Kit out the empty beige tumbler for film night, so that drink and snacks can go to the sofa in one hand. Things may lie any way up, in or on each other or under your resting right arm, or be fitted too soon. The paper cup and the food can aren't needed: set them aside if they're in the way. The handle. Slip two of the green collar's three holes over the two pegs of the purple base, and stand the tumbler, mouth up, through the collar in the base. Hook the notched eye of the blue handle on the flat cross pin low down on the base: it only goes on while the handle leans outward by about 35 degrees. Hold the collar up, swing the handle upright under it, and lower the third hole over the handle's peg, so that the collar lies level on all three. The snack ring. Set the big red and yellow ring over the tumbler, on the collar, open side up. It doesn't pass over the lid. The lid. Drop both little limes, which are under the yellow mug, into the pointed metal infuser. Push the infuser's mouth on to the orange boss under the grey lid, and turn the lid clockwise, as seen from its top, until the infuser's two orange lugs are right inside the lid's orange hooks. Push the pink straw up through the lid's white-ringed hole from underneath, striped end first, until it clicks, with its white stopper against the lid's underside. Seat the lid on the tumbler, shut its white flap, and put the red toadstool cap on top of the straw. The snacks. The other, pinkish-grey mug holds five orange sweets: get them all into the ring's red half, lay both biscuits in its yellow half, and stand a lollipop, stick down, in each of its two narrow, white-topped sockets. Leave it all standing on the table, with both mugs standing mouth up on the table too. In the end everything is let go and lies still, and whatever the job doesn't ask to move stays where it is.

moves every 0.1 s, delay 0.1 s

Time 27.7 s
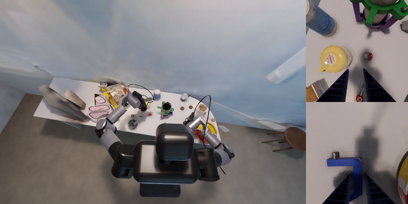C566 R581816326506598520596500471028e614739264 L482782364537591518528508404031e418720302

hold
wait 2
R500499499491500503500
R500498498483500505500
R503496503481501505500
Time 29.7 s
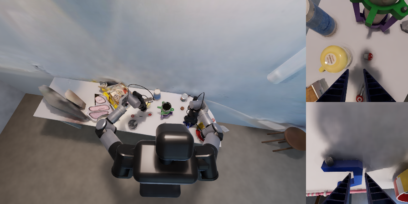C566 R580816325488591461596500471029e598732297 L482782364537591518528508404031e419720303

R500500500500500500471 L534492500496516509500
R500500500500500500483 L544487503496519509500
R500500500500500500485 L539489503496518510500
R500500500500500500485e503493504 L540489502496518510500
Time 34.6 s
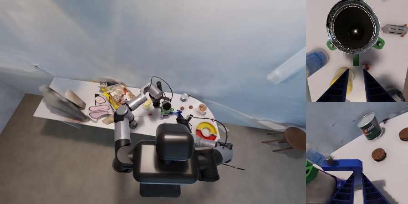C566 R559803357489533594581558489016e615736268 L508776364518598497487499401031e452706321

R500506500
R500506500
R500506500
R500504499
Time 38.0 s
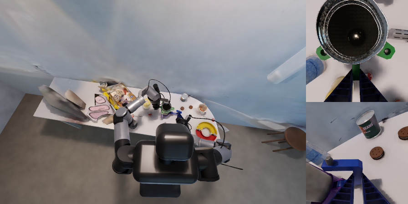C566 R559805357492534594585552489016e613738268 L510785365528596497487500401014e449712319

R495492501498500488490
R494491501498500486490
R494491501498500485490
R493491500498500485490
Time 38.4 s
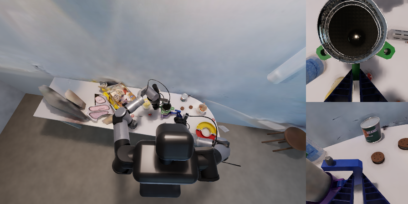C566 R558803358498537593592536488016e612738271 L510785364529596497487501401014e448712318

R493492500498500486490
R493493501498500487490
R495495501499500492490
R496496501499500494490
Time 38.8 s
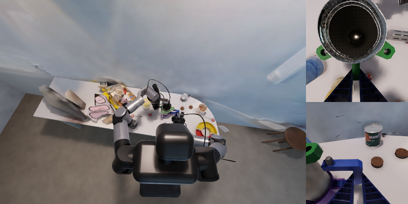C566 R555799358507540592598515487016e607740276 L510784364529596497487501401014e448712318

R497497501499500492490
R495496501499500492490
R495496501499500492490
R495496502499499492490e490506502
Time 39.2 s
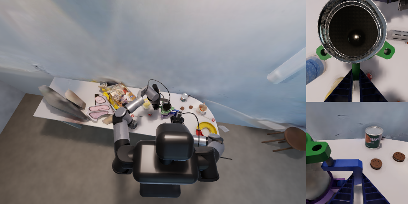C566 R554798358511540591599503486016e604742278 L510784364529596497487501401014e448712318

R497497502499499495490e494504499
Le499495502
Le499495502
hold
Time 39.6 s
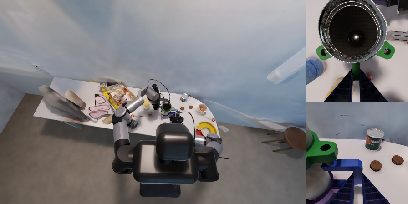C566 R553797358513540591599497487016e602743278 L510784364529596497487500401014e447712319

hold
hold
L500503500
L500505500
L499506500
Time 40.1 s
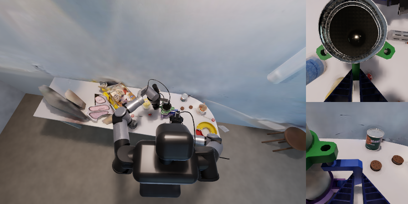C566 R553797358513540591599497487016e602743278 L510785364529596497487501401014e447711319

L499507500
L499507500
L499507500
L499508500
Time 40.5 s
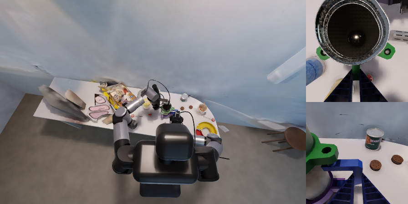C566 R553798358513541590599497487016e602743278 L511786364530595497487501401014e448712319

L499508500
L499507500
L499505500
L499503500
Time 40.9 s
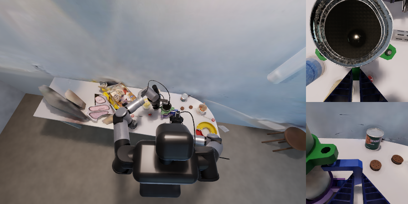C566 R553798358513541590599497487016e602743278 L511788364529596497487501401014e448713318

L499503500
L499503500
L499502500
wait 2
L499501500500500501521
L499501500500500501521
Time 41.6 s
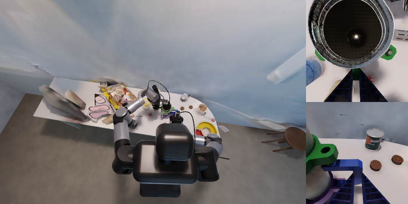C566 R553797358513540591599497487016e602743278 L510789364529596497487501401015e448713318

L500500500500500500516
hold
hold
hold
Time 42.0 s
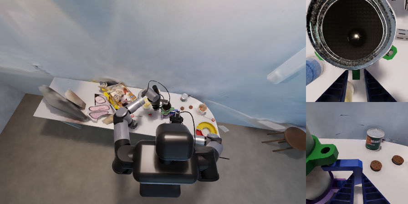C566 R553797358513540591599497487016e602743278 L510789364529596497487501401033e449713318

hold
L500497500
L500495499
L500496499
L501498500
hold
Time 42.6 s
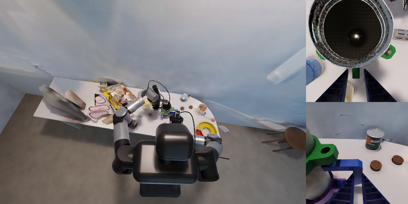C566 R553797358513540591599497487016e602743278 L510788364529596497487501401033e448713318

hold
hold
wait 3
R498500499500500499490
R497500499500500498490
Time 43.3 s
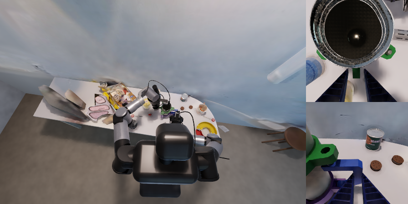C566 R553797358513540591599497487016e601743278 L510788365529596497487501401033e448713318

R498500499501500499490
R499500499503499500490
R500501498503499501490
R501502498502500502490
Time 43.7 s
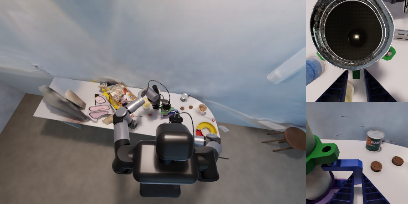C566 R552797358513538592599497487016e601744278 L510788364529596497487501401033e448713318

R502502499501500503490
R503502500500500504490
R503501501498500503490
R502501501497500502490
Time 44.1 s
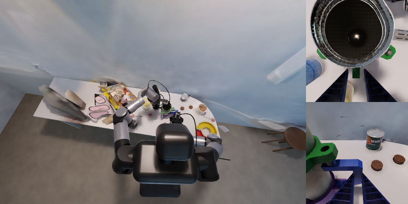C566 R553798358511538592599501487016e602743277 L510788364529596497487501401033e448713318

R500500502497500501490
R500500502496500500490
R499499503496499498490
R499498502497500497490
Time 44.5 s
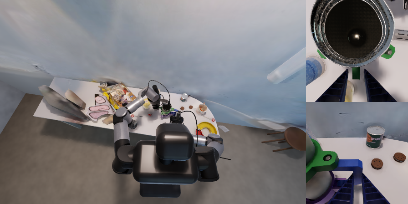C566 R553798358511543590599501487016e603742278 L510788364529596497487501401033e448713318

R498498501500500496490
R496498500501499496490
R496499499502499496490
R496499498504500497490
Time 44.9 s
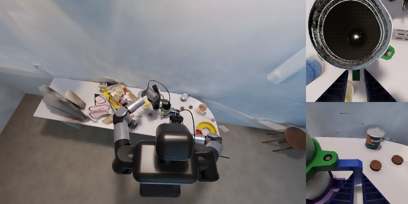C566 R553797359514543589599496487016e601742279 L510788364529596497487501401033e448713318

R497501496504500499490
R500500500500500500490
R500500500500500500490
hold
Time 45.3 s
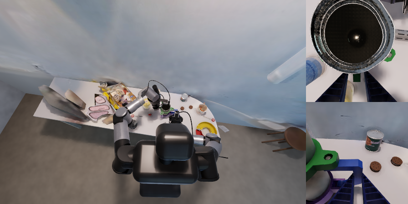C566 R552797358515540591599494487016e600744279 L510788364529596497487501401033e448713318

hold
hold
hold
R500503498500500501490
R500504497500500503490
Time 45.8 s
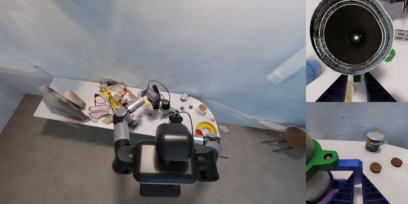C566 R552796359515539591599495486016e600744279 L510788364529596497487501401033e448713318

R500505497500500503490
R501505497500499503490
R500503498
R501502499
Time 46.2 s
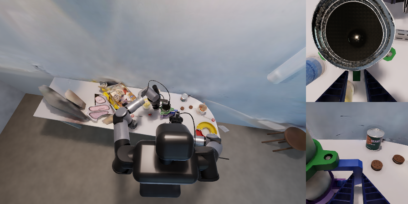C566 R552798358513539591599499487016e601744278 L510788364529596497487501401033e448713318

R500501499
hold
R500500499500500500523 L493482501500499500500
R500500500500500500523 L486464503500498500500
R500501500500500500518 L472471516501487500500
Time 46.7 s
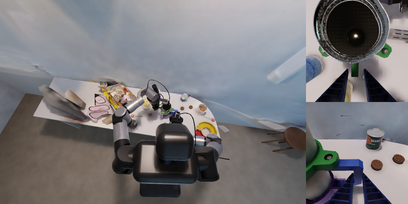C566 R552798358512539591599499487027e601744277 L508784364529596496488500401033e446711318

L462489524500476500500
R501493482499502501500 L454500527500472501500
R502484465499503502500 L455501528500472500500
R523495470496511508500 L455501528500472500500
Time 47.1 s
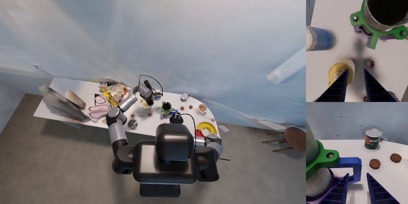C566 R553795353514539591599500485037e602744276 L493778374528596506521500402033e438707318

R546509484493519512500 L453501528500471501500
R555511492492524513500 L472501517500483500500
R549510493492524514500e510499481 L490501505500496500500
R540507493492524514500e503503483
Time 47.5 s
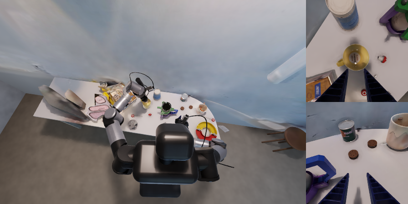C566 R569798346530551581590514459037e607743269 L479778382525596513549500413033e433707316

R534507492492524514500
R525504493492524514500
R521504492491524513500
R517503492492524513500
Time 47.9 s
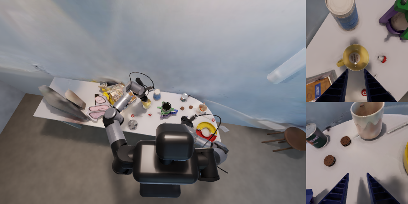C566 R582801342543567560566522428037e607744266 L479778382525596513548500412033e433707316

R517503492492524513500e486509500
R517502491492524513500e486509500
R517503488491525513500
R518501485491525513500
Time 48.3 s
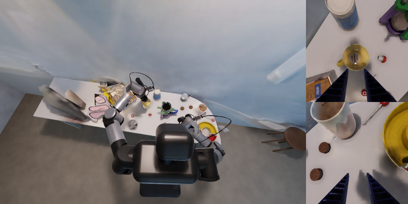C566 R588803338545582536533522408037e603746267 L479778382525596513548500412033e433707316

R518499483492525513500
R520498476492525513500
R521496472491524512500
R527492467491522509500
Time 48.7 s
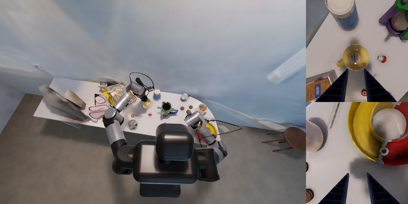C566 R595803329535593509494512401037e608743268 L479778382525596513548500412033e433707316

R523493462491524511500
R516495476495514506500e519485488
R507498494499504501500
hold
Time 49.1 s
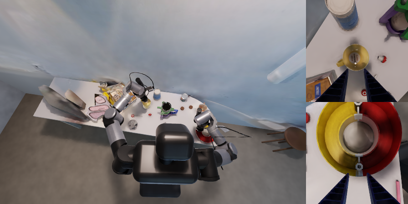C566 R602800318525597493469501405037e617735265 L479778382525596513548500412033e433707316

hold
hold
R501512497
R503523495499500501500
R505527493e506495496
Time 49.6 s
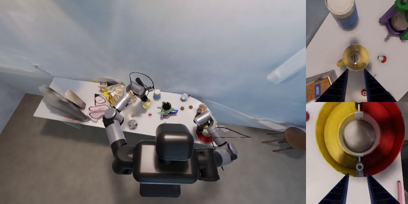C566 R603803318524597493469501405037e618735265 L479778382525596513548500412033e433707316

R506524496e507492499
R506512497
R502503499
hold
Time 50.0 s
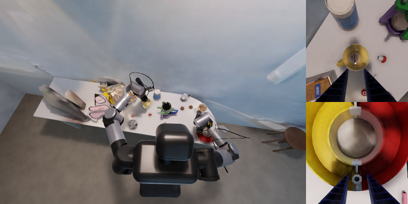C566 R604811316524597492469500405037e619733264 L479778382525596513548500412033e433707316

hold
hold
R500500500500500500463
R500500500500500500463
R500500500500500500476
